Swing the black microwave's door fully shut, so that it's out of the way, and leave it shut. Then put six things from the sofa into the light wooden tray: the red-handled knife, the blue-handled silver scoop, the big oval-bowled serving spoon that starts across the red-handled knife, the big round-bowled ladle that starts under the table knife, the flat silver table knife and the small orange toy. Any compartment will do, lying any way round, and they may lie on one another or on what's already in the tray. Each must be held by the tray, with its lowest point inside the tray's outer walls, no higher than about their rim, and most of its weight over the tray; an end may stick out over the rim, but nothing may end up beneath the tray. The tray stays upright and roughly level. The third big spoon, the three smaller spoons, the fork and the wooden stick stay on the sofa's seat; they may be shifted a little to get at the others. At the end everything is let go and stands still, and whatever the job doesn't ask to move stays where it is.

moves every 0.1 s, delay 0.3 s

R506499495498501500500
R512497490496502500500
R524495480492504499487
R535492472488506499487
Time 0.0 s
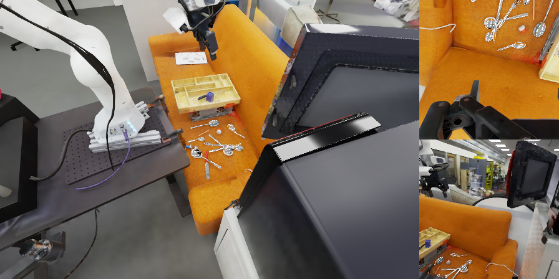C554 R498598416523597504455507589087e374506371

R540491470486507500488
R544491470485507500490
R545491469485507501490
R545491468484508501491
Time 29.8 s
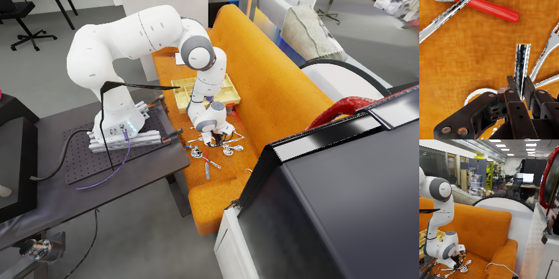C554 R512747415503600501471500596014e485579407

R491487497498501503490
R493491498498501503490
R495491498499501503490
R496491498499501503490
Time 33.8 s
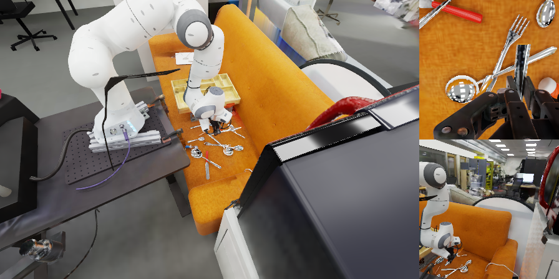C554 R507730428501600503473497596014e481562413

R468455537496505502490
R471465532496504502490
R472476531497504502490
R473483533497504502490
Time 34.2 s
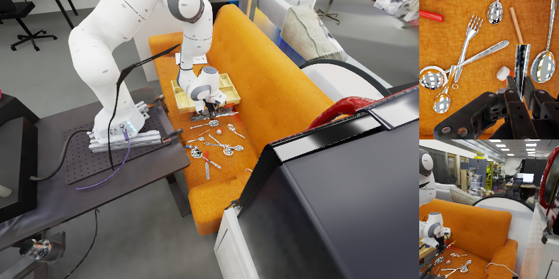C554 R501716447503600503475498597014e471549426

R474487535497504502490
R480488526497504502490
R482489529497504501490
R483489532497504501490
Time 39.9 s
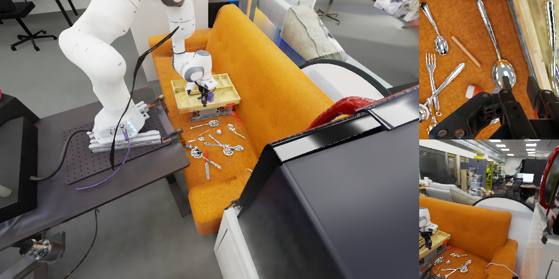C554 R491715472500600498512502599024e455549445

R510520470502520499500
R509521474502518498500
R512524474502519498500
R515527475502521498500
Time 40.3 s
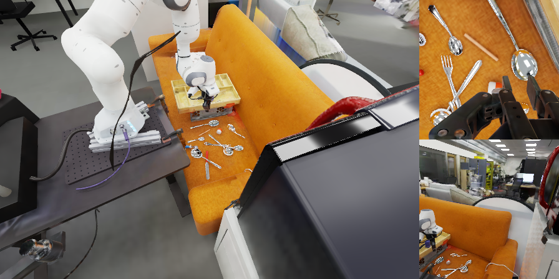C554 R495716463500600498528502596024e459550442

R514524480502519498500
R516525479502519498500
R517527477502521498500
R516524480502519498500
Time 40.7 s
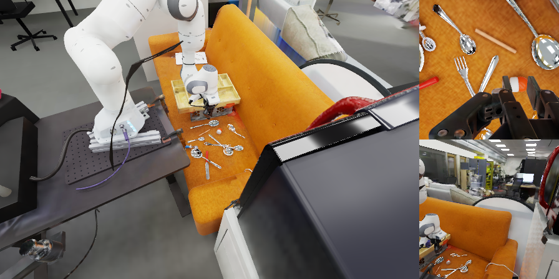C554 R498723453499600497545503590024e465555438

R516527479502518498500
R517530478502518498500
R515528482502516497500
R513529486502513497500
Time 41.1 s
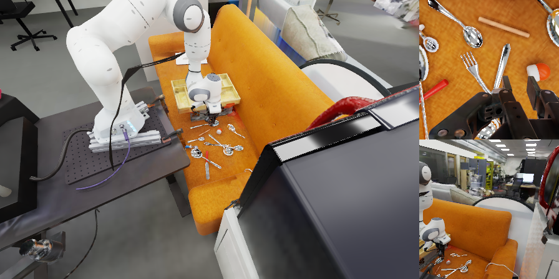C554 R503731443498600497561503579024e471563433

R511528491502509497500
R509525495502507497500
R508521497502506497500
R507517498502505497500
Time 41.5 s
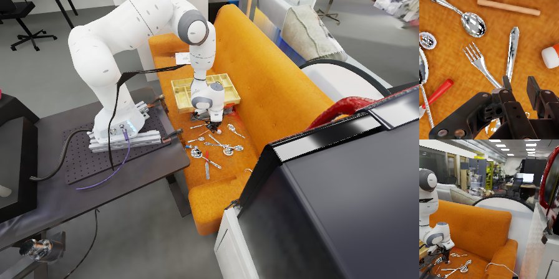C554 R506738436498600497570503571024e476570429

R506513500502504497500
R505510501502504498500
R505509502502503498500
R505508502502503498500
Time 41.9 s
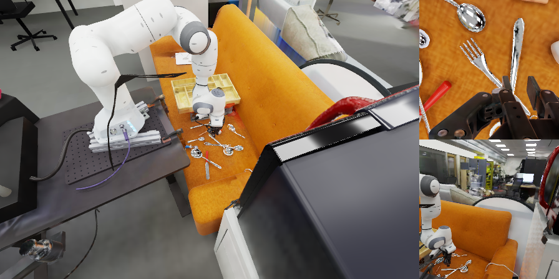C554 R508745433498600498573503568024e477577426

R504509501502502498500
R504509501502502498500
R503507502501502498500
R503504503
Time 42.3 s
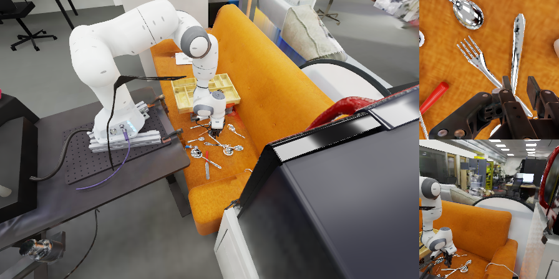C554 R509749432499600498574502567024e478580425

R502502503
R502500503
R501500503
R501500503
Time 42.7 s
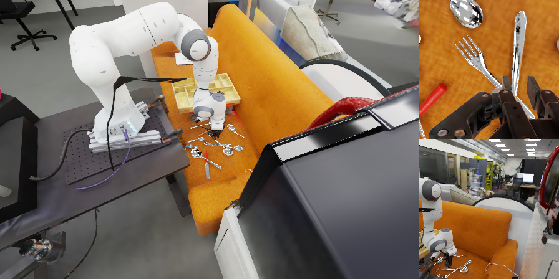C554 R509751431499600498574502567024e478582425

R500500502
hold
hold
hold
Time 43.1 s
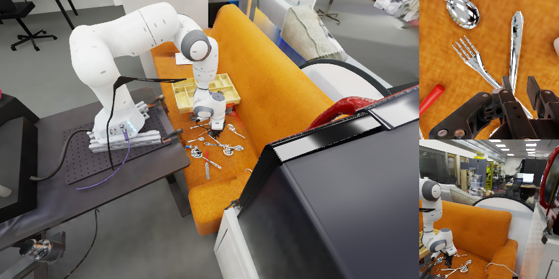C554 R510751432500600499575501566024e478583425

hold
hold
hold
hold
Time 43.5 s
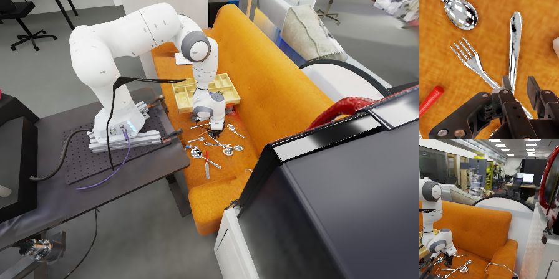C554 R510751432501600499575500566024e478583425

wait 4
R500506500
R501513501
R501514502
R503518502
R505519503
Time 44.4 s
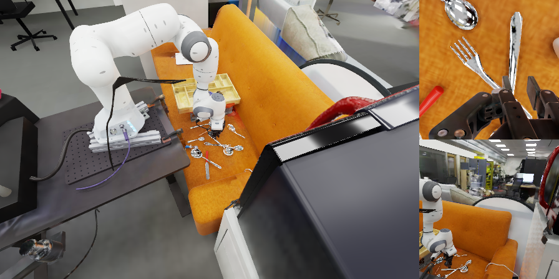C554 R510751432500600499575500566024e478584424

R506518503
R506517503
R506515503
R505514503
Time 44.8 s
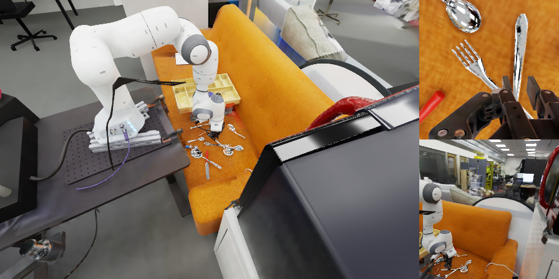C554 R509754432500600499575501566024e478586424

R505512502
R505511502
R505509502
R505508502
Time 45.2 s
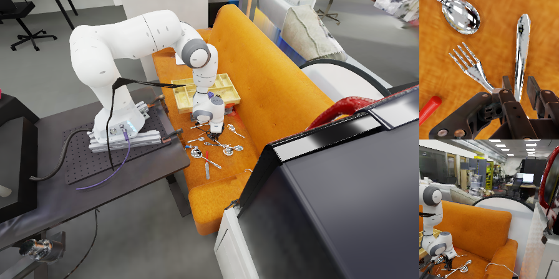C554 R509757432500600499575501566024e478589424

R505507502
R505507502
R505506502
R505505502
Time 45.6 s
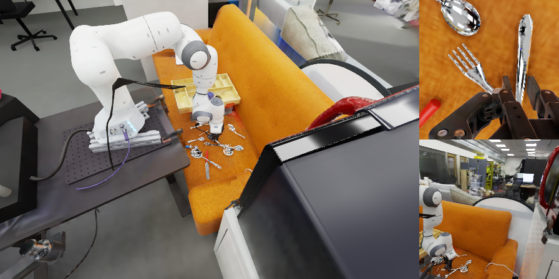C554 R508759432500600499575501566024e478591424

R505505502
R506505502
R505505502
R503504501
R501503500
hold
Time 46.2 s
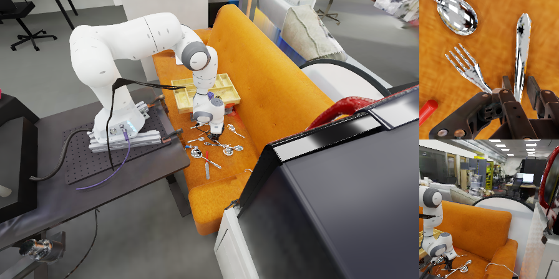C554 R509760432501600499575500566024e478592424

R500500500500500500500
hold
R500499500
R499498500
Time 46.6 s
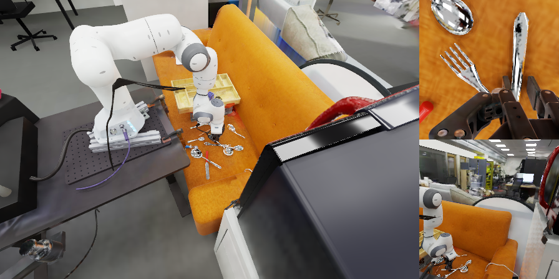C554 R510760433501600500575499566024e477593424

R499497500
R499496499
R499495499
R498494499
R498493499
R498492499
R497492499
R497491499
R497490498
R496489498
R497489498500500500476
R496489498500500500476
R496489498500500500478
R496489498500500500488
R496489498500500500488
R496489498500500500488
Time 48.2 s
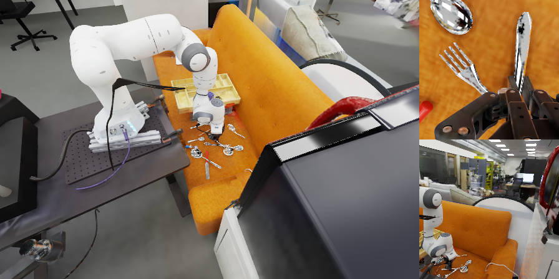C554 R510760433501600500575499566011e477593424

R496489500
R498491501
R499493501
R500497500
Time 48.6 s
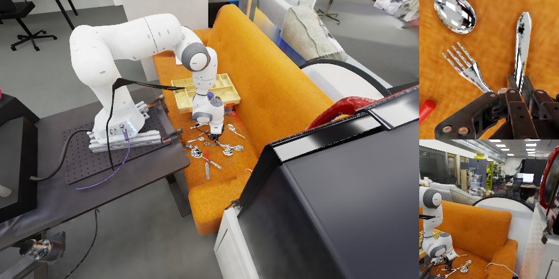C554 R510760432502600499575499566011e478592424

R499497499
R499497499
R495490499
R492483500
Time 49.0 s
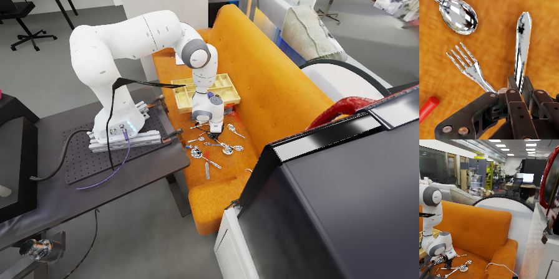C554 R509757433502600499575499566011e478589424

R487471501
R484461501
R483450501
R483442500
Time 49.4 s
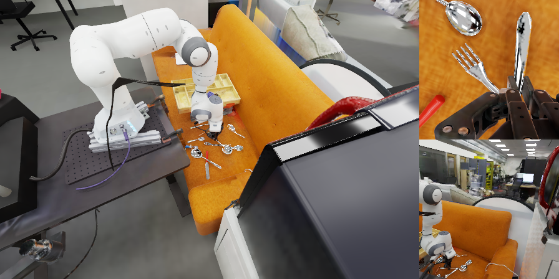C554 R508754432502600499576499566011e478586424

R487448499
R490457498
R494474497
R497488498
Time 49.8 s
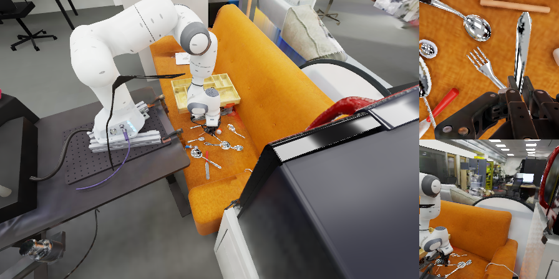C554 R503741433502600500575499567011e478574424

R499498498
R501503500
R503504501
R504504501
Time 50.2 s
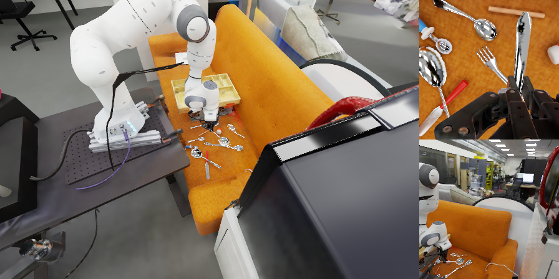C554 R501732433501600500574499567011e477564424

R504504502
R505504502
R505504502
R505504502
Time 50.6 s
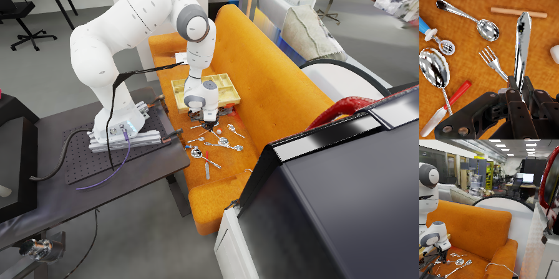C554 R500732432501600499575500566011e477563424

R503505501
R501505501
R499505500
R498505500
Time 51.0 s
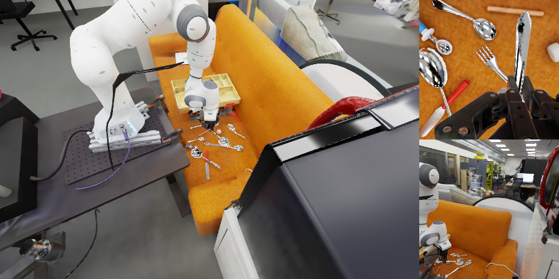C554 R501731433502600500576499565011e477564424

R498504500
R499502500
hold
hold
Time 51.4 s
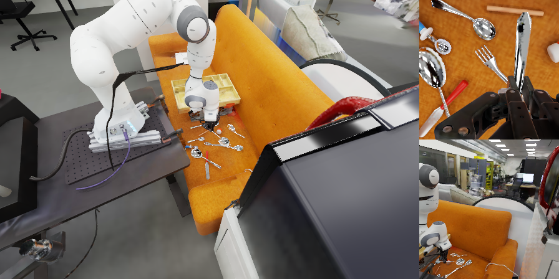C554 R501732433502600500575499566011e477564424

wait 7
R500494502500497500490
R499489505500494500490
R498476511500487500490
R496463518500481501490
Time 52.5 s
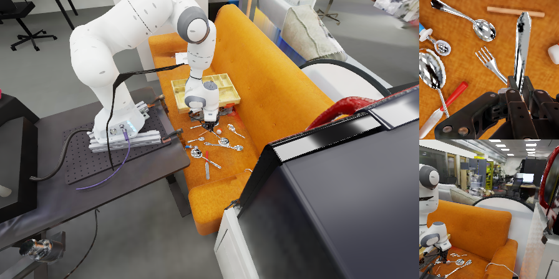C554 R501733433501600500575499566011e477565424

R494451522499476501490
R489442522499474502490
R486439522499472502490
R484439520499471503490
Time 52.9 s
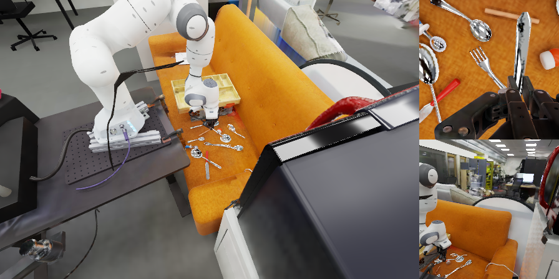C554 R502730437503600500567498575011e475562426

R482449522498471503490
R482459525498471502490
R481473530498472502490
R481484534498472502490
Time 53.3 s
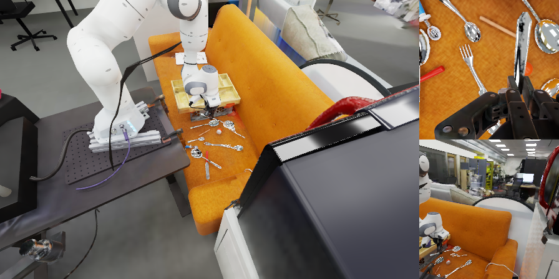C554 R501716447503600501544498590011e468550431

R485491524498479501490
R489494526498479501490
R492495530498478501490
R496496525498481501490
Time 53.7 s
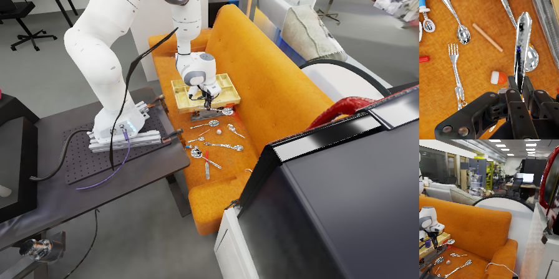C554 R497709458502600502521498598011e461543434

R496496529498480501490
R495498532498478501490
R497499526498482500490
R497502529498481500490
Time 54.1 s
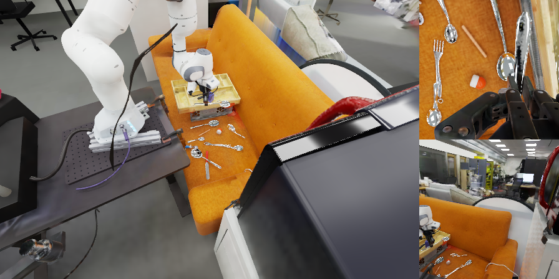C554 R493708468501600501501499600011e457542439

R496506532498480500490
R498507524498484500490
R499517525498488500490
R500525525498490500490
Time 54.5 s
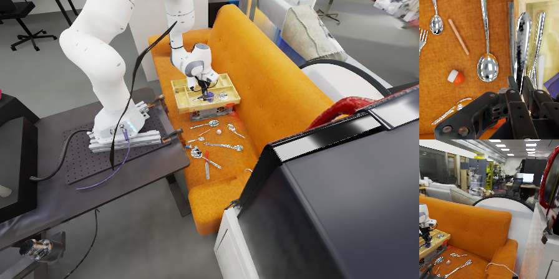C554 R490706478501600502483498598011e454542442

R502524518498493500490
R503530513498495500490
R504532508498497500490
R504530505498497500490
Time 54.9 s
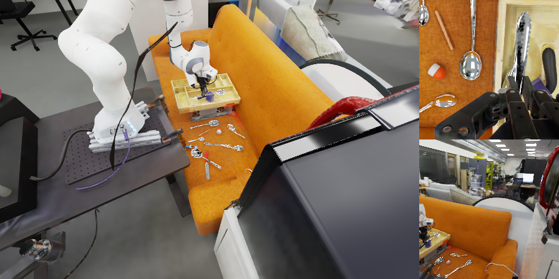C554 R488708488500600502469498595011e452546446

R505528502
R505525501
R505522500
R505519499
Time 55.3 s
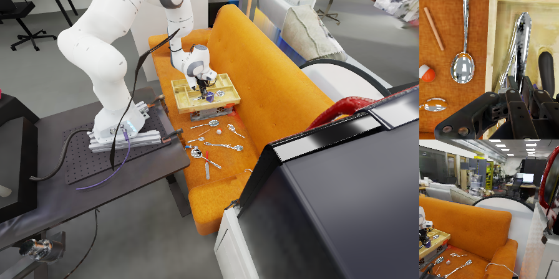C554 R487716491500600501468499595011e452552449

R505517499
R505514499
R505513499
R505513499
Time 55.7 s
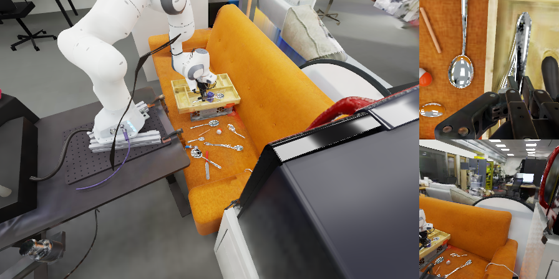C554 R487720491499600500467499595011e453557451

R505514499
R505512499
R506509500
R506507500500498498514
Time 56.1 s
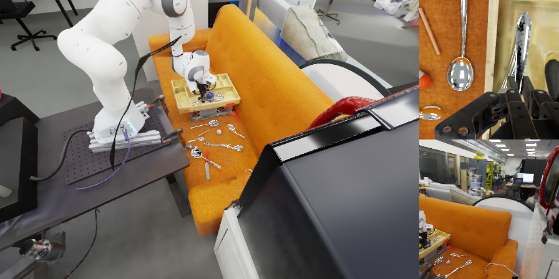C554 R487723491499600500467500595011e453559451

R506506500500498498510
R505505499500498498510
R505505499
R504505499
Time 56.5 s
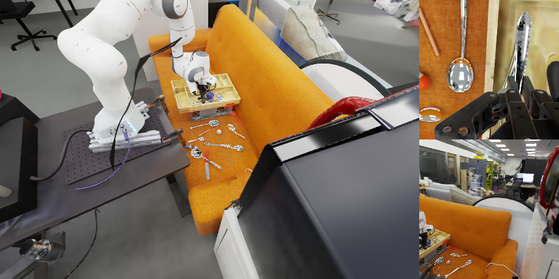C554 R487725491499600500467500595016e453561451

R503505499
R502503500
hold
hold
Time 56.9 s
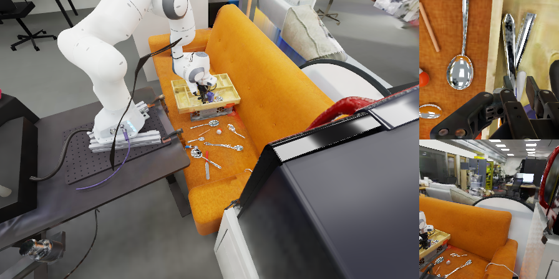C554 R488725491500600500465500594021e453561451

hold
hold
hold
hold
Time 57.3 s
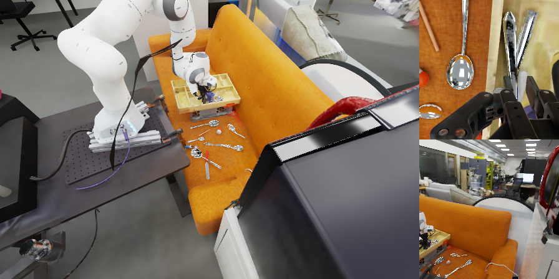C554 R489726491501600500465501594021e454562452

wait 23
R499494499
R499489499
R499476495500501501500
R499465492500502501500
R501459476500507502500
R502458462499511502500
R503469451499513503500
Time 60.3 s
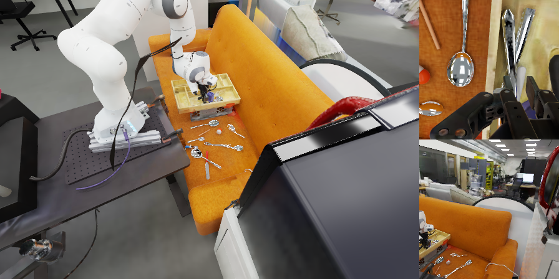C554 R489724491501600500466500594021e454561451

R503480447499515503500
R503489448500515503500
R501496465501512502500
R502502469502512501506
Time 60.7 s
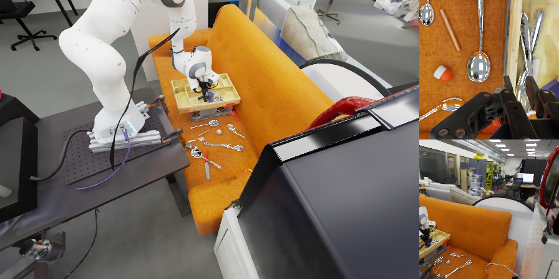C554 R491713483501600500473500596021e455549446

R503506469502513500506
R505509465502514500505
R505508473501511500500
R506511471501512500500
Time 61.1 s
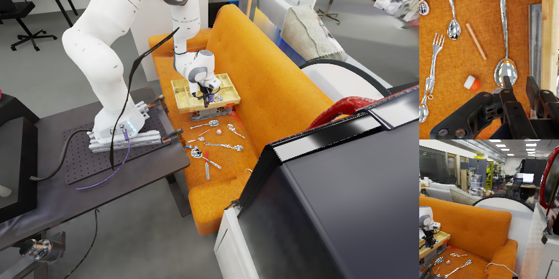C554 R492711467497600498486501599024e460545438

R507514469501513500500
R508517464502514500500
R507517471502512499500
R508520469502512499500
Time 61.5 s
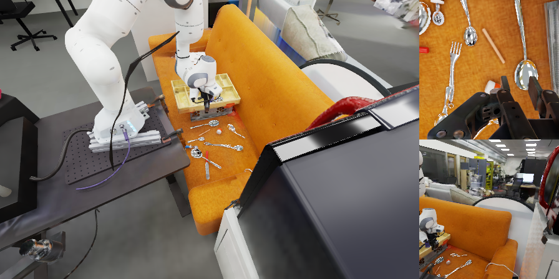C554 R493713456495600498496502600027e464545433

R508522467501512499500
R509524463501513500500
R507522471501511499500
R508522469501512499500
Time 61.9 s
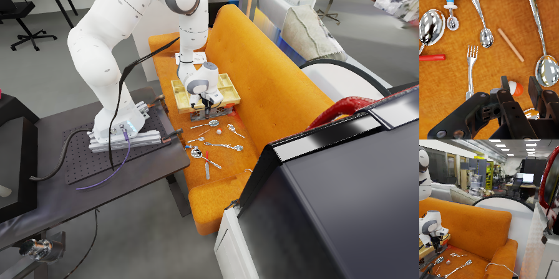C554 R495715445494600499508501600027e469546426

R508523467501512499500
R509524462500513500500
R508521470500510499500
R509522468501511499500
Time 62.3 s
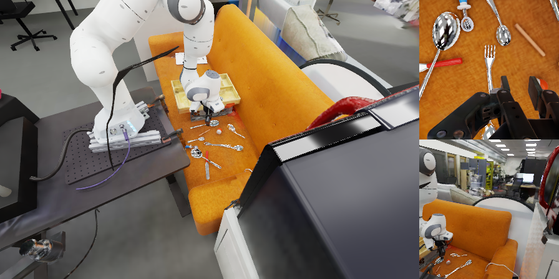C554 R497719434493600500519501598027e474549420

R510523467501511499500
R511525462501513499500
R510523469500510499500
R512525468500510499500
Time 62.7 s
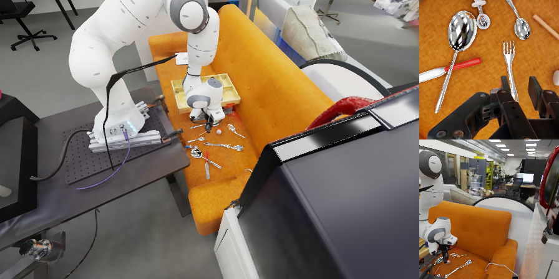C554 R498722423492600500530502595027e478552412

R513526467500511499500
R515528463500512499500
R513526470500510499500
R513529467500510499505
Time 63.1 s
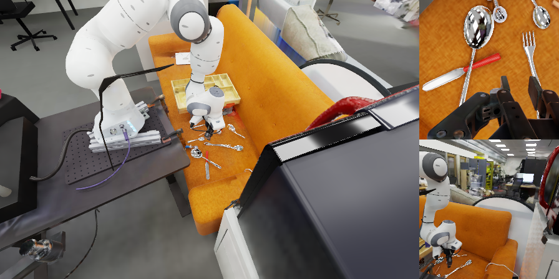C554 R499725412490600501540503592027e481554403

R512531465500510499505
R512534463500511500500
R510530471500508499500
R509534476500506499500
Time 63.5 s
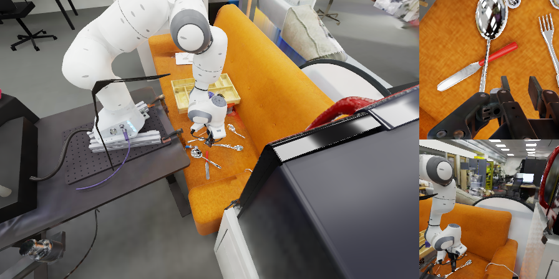C554 R500728403490599502549503587027e483557396

R507536482500504499500
R506537486
R506536488500502499500
R506534489
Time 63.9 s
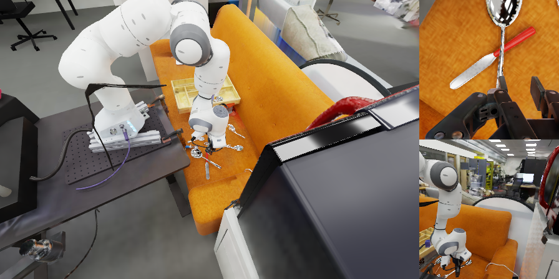C554 R502733392490599503557503582032e485563388

R506529491
R506526492
R505524493
R504524494
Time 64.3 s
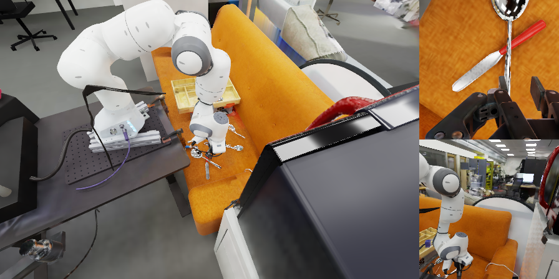C554 R502739389490599504559503581032e486568385

R504524494
R504525494
R504523494
R504521495
